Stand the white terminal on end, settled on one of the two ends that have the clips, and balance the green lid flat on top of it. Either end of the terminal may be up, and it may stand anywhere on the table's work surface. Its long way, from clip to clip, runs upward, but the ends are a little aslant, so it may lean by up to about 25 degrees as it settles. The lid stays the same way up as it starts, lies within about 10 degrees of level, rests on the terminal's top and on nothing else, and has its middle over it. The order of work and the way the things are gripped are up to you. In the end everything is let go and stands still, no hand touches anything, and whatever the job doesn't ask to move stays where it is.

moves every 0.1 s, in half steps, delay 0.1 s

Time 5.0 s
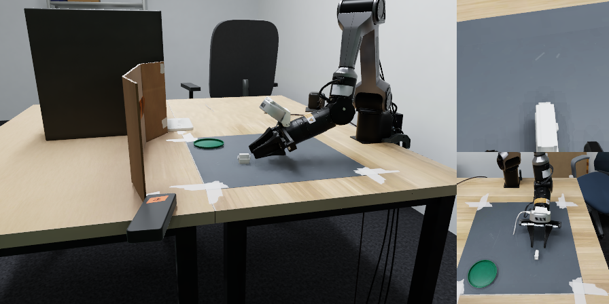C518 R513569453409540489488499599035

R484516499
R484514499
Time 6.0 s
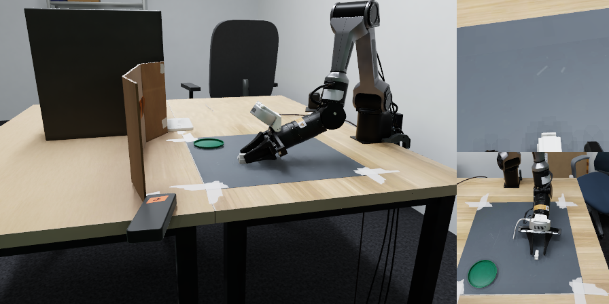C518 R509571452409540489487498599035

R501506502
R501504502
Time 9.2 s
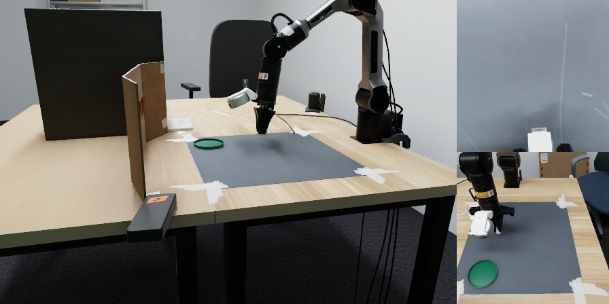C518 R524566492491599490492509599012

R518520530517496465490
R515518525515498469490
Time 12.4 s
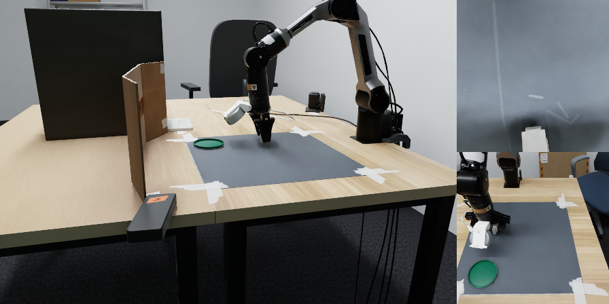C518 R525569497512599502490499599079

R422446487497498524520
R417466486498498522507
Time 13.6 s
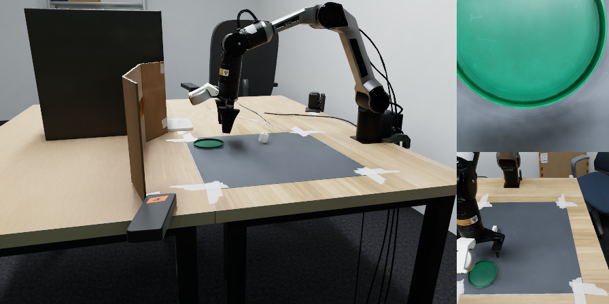C518 R496563494488599499490499599099

R478510489
R478508489499498504500
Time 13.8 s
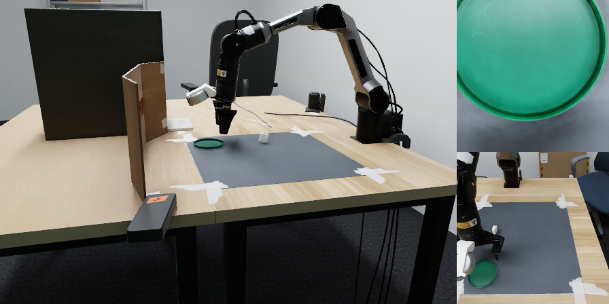C518 R495563493487599499490499599099

R478508489
R476508489498498506500
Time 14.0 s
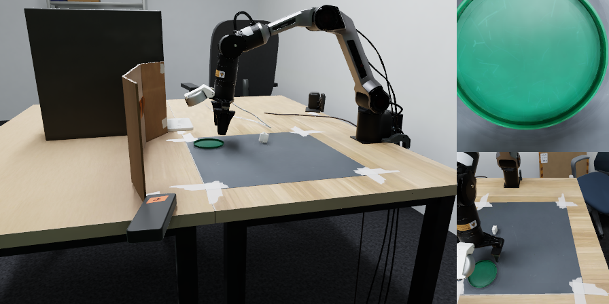C518 R493564493487599499490499599099

R482508490
R486506492
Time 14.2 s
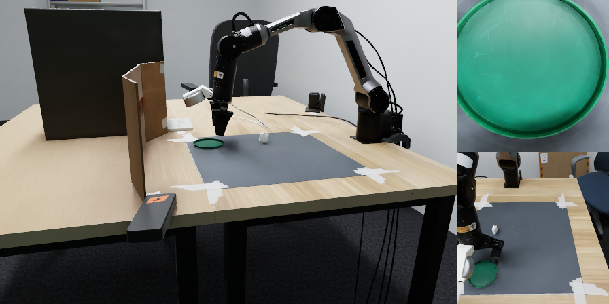C518 R492564493485599499490499599099

R492504491
R492502491
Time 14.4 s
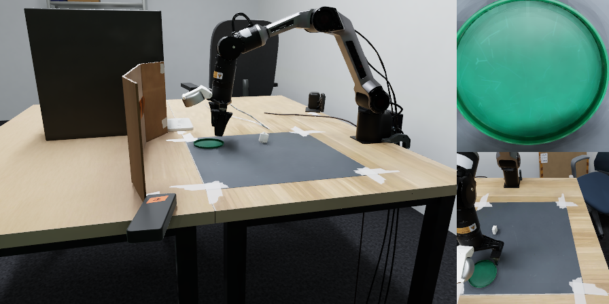C518 R492564493485599499490499599099

R494502492
R494502492
R496502493
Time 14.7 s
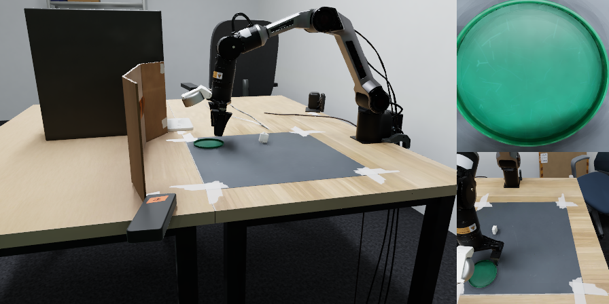C518 R491564493485599499489499599099

R497502495
hold
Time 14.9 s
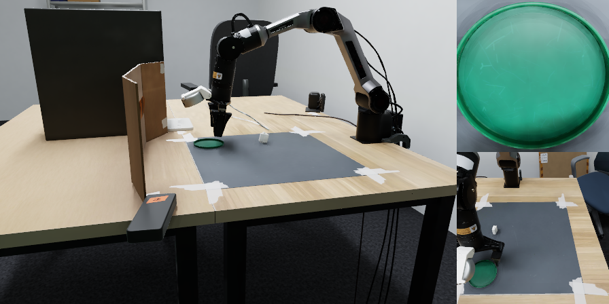C518 R491564492485599499489500599099

hold
hold
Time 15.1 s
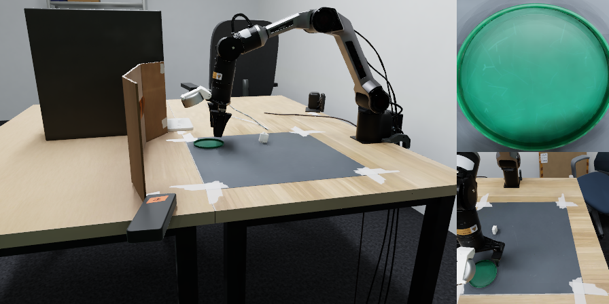C518 R491565492484599499489500599099

hold
R490504499501500498500
R482508497
R476516497500500492500
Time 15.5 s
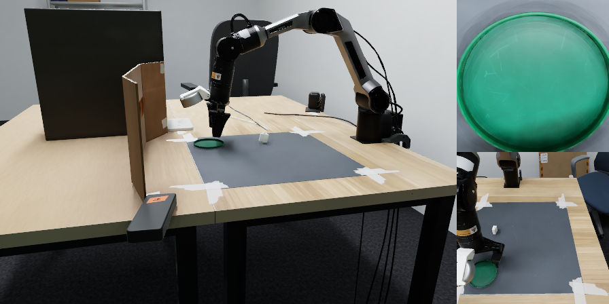C518 R489565492483599498489500599099

R480522498502500488500
R484524497502500488500
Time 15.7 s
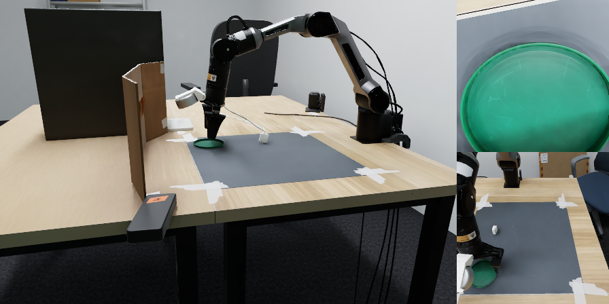C518 R485566491484599498488500599099

R496516499501500490500
R504516501500500492500
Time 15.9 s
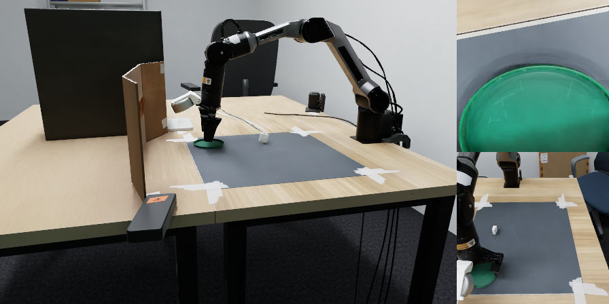C518 R484568491487599499488500599099

R506514502500500492500
R506516502500502492500
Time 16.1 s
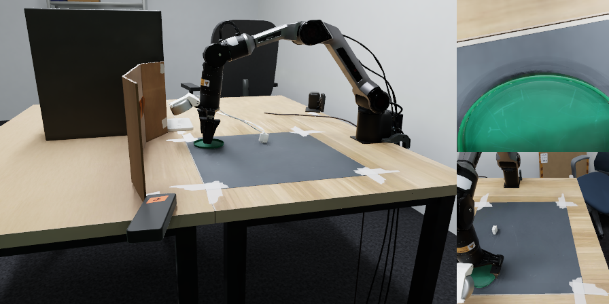C518 R484569491488599499488500599099

R508518502500502492500
R508516502500500492500
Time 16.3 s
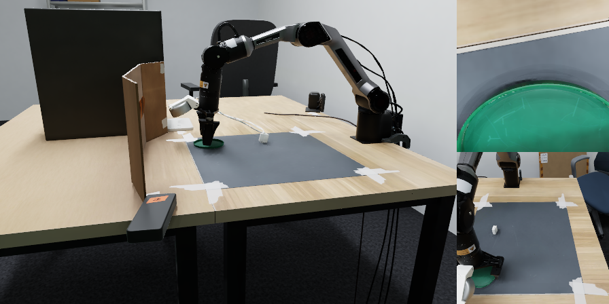C518 R484571491489599499488500599099

R508516502500500492500
R508514500502500494500
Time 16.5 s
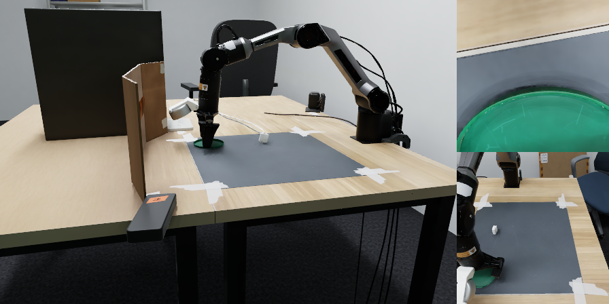C518 R483572491490599499488500599099

R510508501
R510504503
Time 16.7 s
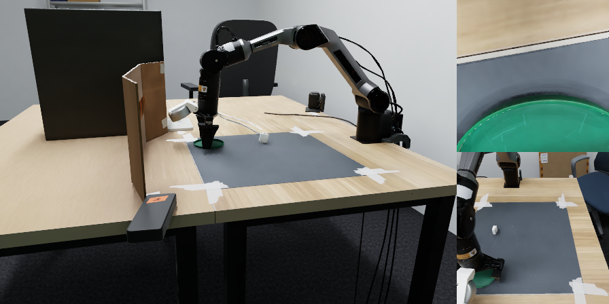C518 R483573491490600499488500599099

R510504503
R510504503
R510504503
R510504503
R510504503
R510504503
R508504502
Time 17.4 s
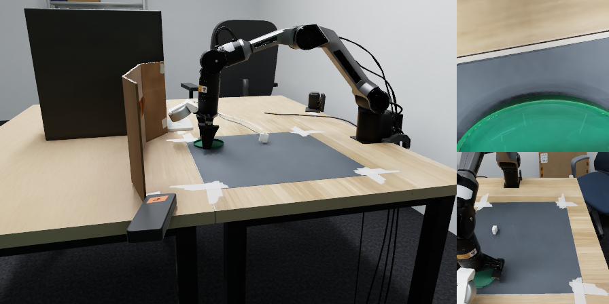C518 R484573491491600499488500599099

R504502501
hold
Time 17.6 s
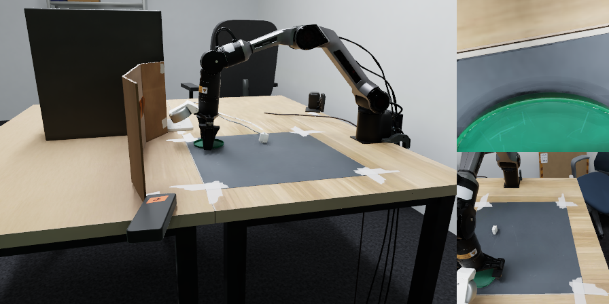C518 R484573491491600499488500599099

hold
hold
R499498502500500500479
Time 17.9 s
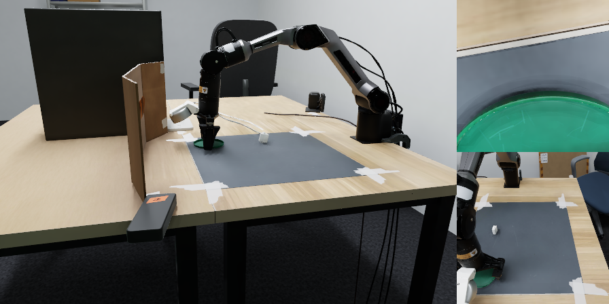C518 R484573491492600499488500599099

R499498502500500500479
R500498500500500500490
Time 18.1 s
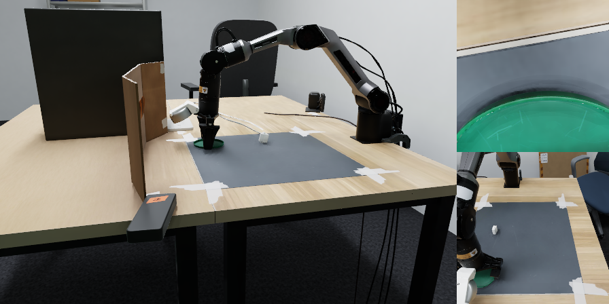C518 R484573491492600499488500599087

R500498500500500500493
R498498499500500500493
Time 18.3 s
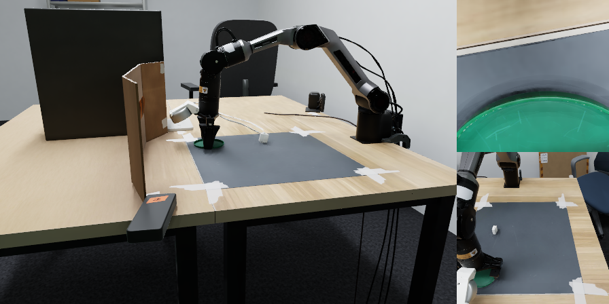C518 R484573491492600499488500599087

R498498501500500500493
R502486501
R504472501499500504490
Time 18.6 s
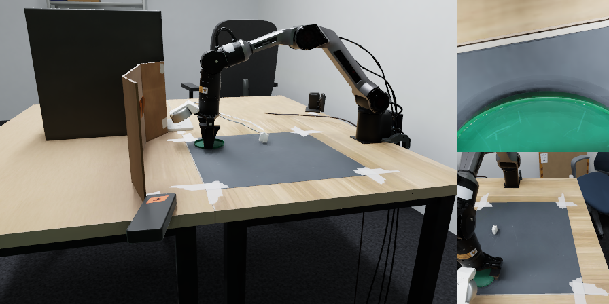C518 R485573491493600499488500599087

R527444500
R552418501500502506490
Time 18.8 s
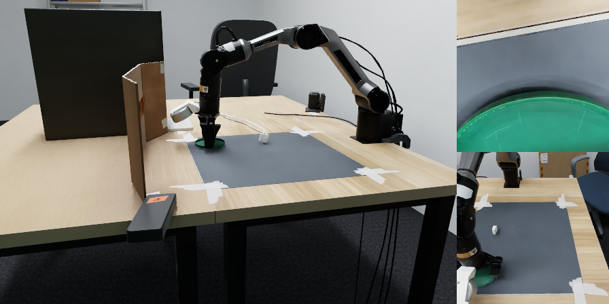C518 R486571491492600499488500599086

R570424502
R577440502
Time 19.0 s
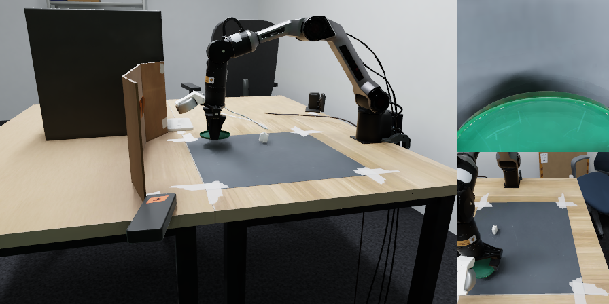C518 R492563491491600499489500599086

R580458503500500500490
R551474503
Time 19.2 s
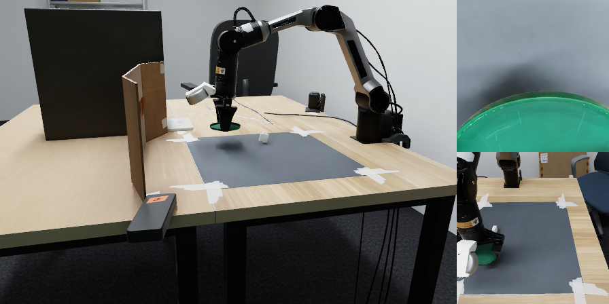C518 R500560492493600499489500599086

R551476503
R560478503501500502490
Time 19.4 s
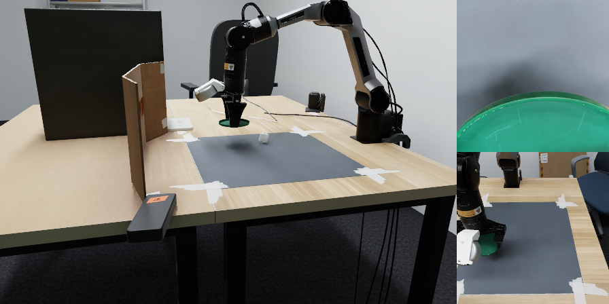C518 R504558492494600499489500599086

R574476503
R551480503
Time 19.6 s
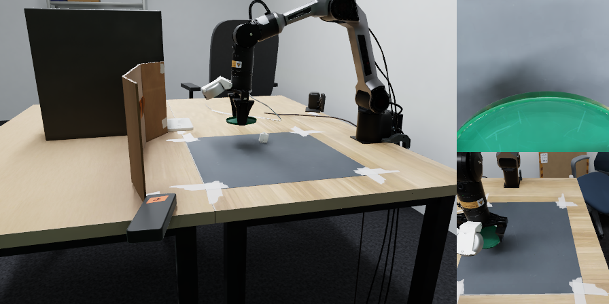C518 R511556492495600500489500599086

R553484505
R558486507
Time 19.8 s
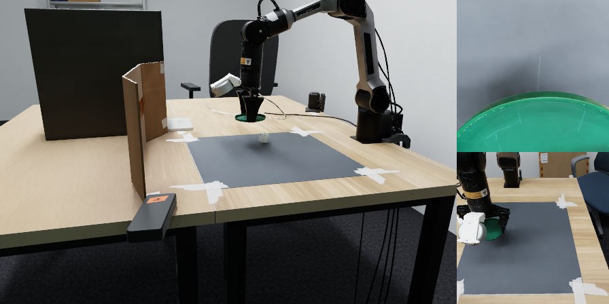C518 R516554493495600500489500599086

R565488507
R553490505
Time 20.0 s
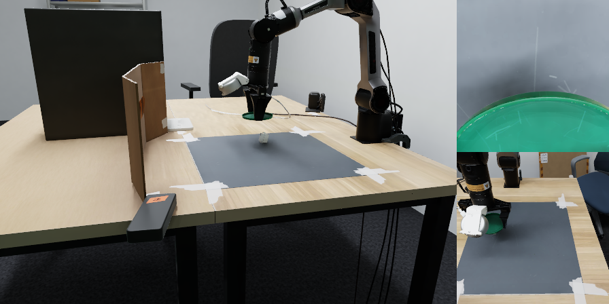C518 R522553493495600500489500599086

R542496506
R533500508501502504490
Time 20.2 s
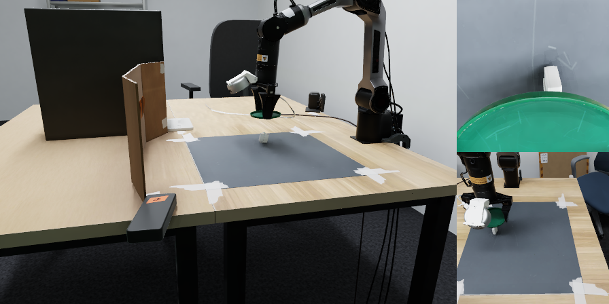C518 R527553494494600500489500599086

R529502509
R522504509
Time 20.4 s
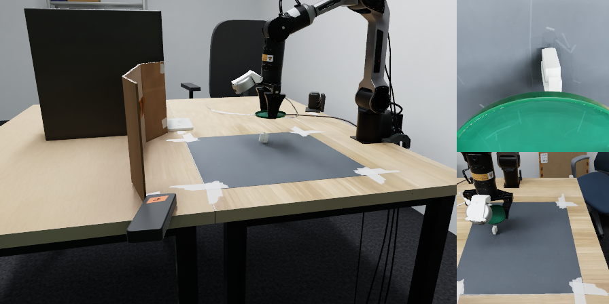C518 R530553494495600500489499599086

R517502507
R513502506
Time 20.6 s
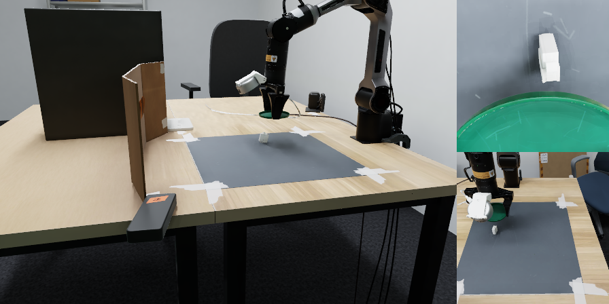C518 R532554495495600500489499599086

R509502505
R505506506499502504490
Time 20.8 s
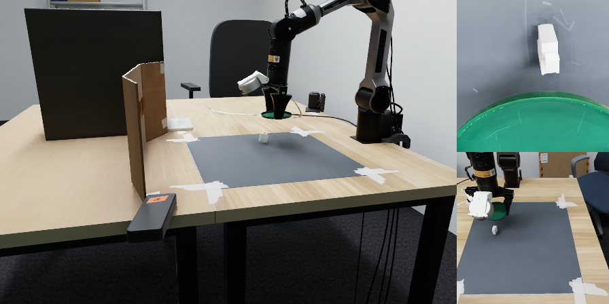C518 R533554495495600500489499599086

R500510508
R497510510
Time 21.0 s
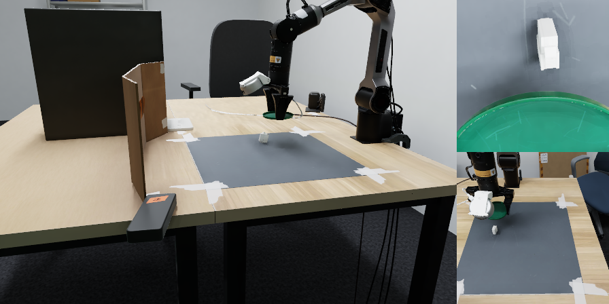C518 R534555495495600500490499599086

R496506507
R494502505
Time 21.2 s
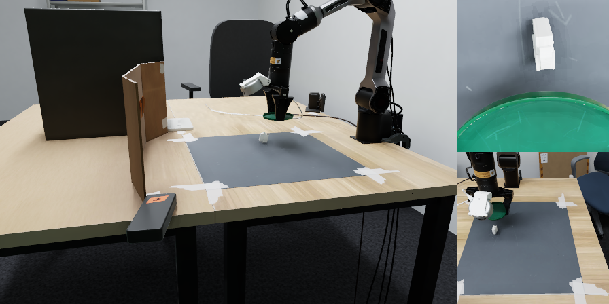C518 R534555496495600500490499600086

R495502503
R495500503
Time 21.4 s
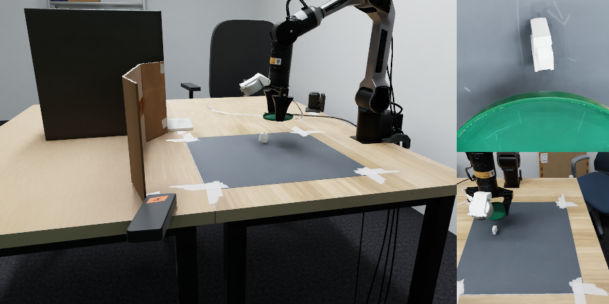C518 R534555496494600500491499600086

hold
hold
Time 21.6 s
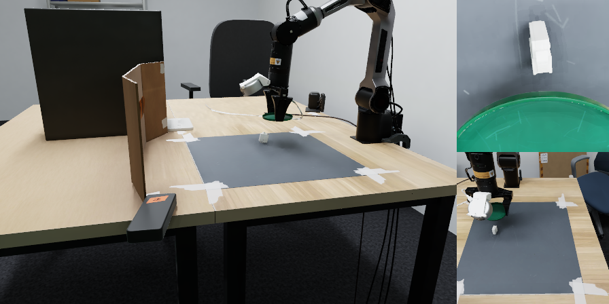C518 R533555496493600500491499600086

hold
hold
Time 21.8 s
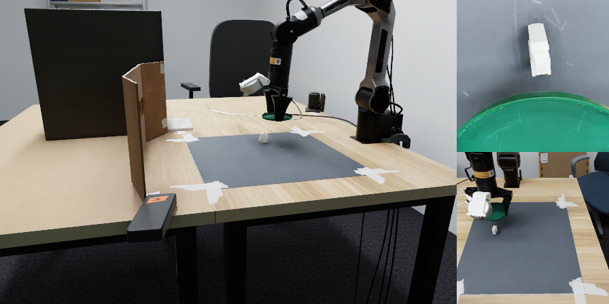C518 R533555496493600500490499600086

hold
R492508498
R484514497
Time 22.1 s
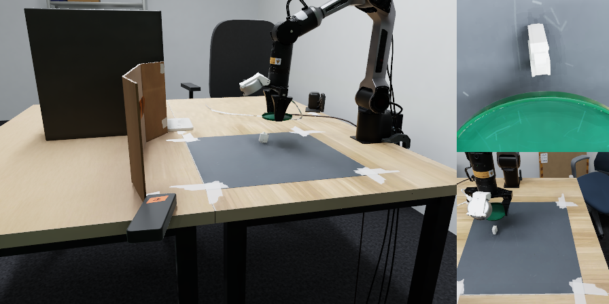C518 R533555496493600500490499600086

R471526498
R465532500
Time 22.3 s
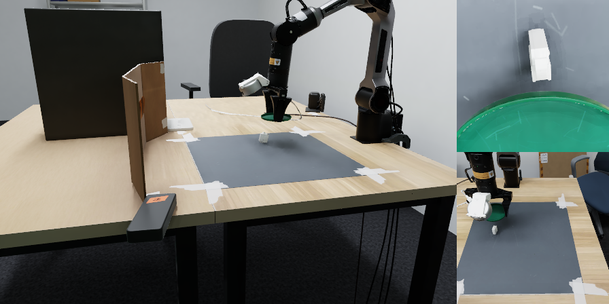C518 R532557496493600500490499600086

R461530499
R469520499
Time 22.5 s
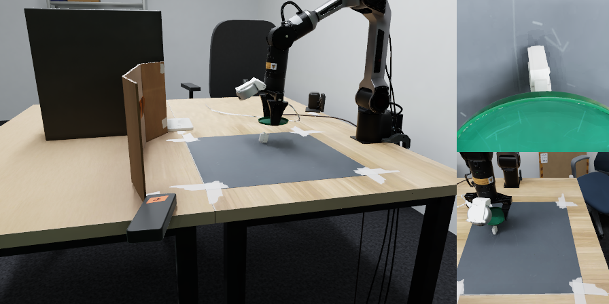C518 R529560496493600500490499600086

R474518496
R478518498
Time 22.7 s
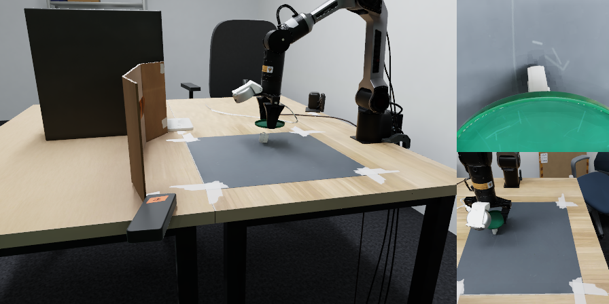C518 R528561496493600500490499600086

R480518498
R482516499
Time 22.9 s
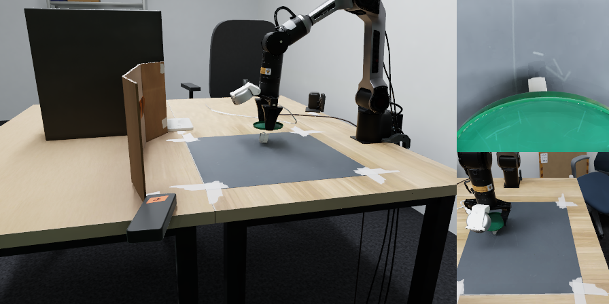C518 R527563496493600500490499600086

R482516499
R484512497
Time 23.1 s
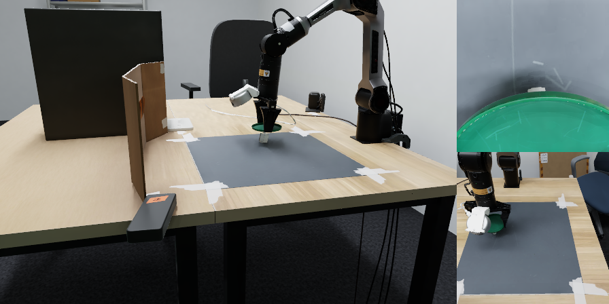C518 R526564496493600500490499600086

R488512498
R490514499
